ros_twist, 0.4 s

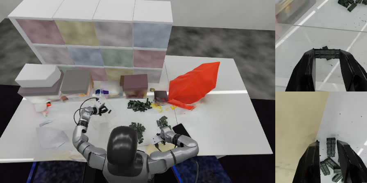R 197 -208 14, -1 0 -100, 90 43 -1, 23. L 383 214 76, 54 -53 -65, -69 -72 1, 31. Camera -110 -48 1073, 55 3 -83, 7 -100 1

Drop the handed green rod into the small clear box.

right_twist: {linear: {x: 0.005, y: -0.007, z: -0.005}, angular: {x: 0.00, y: 0.00, z: 0.01}}
right_gripper: {position: 0.000}
left_twist: {linear: {x: 0.000, y: -0.001, z: -0.001}, angular: {x: -0.01, y: -0.01, z: 0.00}}
left_gripper: {position: 0.045}
